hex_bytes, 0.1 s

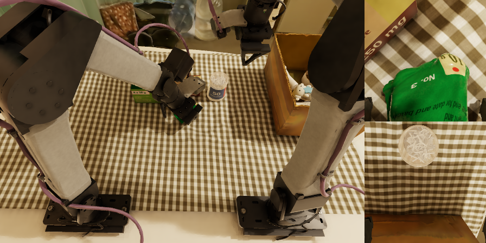R 162 346 452, -5 99 11, -4 -11 99, 89. L 5 534 387, 31 90 30, 70 0 -72, 89. Camera 548, -1 85 53, 100 1 0

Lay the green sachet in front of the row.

80080080080080080000081A8007887FB7F680100C
